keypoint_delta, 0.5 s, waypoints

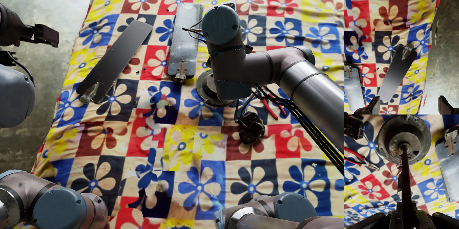R 210 575 543, 35 76 54, -84 0 54, 16. L -321 447 424, 3 87 50, -100 1 4, 88. Camera 873, 2 89 45, 100 -2 0

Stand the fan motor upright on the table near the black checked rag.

R468531425490490521515490503
